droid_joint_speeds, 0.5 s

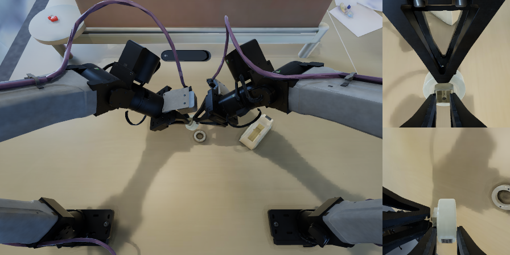R joints 32 96 61 -28 -36 41, 265 -24 127, -1 69 -72, -1 -72 -69, 18. L joints -34 96 60 -26 36 46, 266 17 128, 0 -70 -71, -100 -1 1, 12. Camera 56 1 559, 39 0 -92, 0 -100 0

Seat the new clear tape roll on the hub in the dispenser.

[0.00, 0.00, 0.00, 0.00, 0.00, 0.00, 0.86, -0.03, 0.04, -0.01, 0.08, -0.02, -0.03, 0.87]
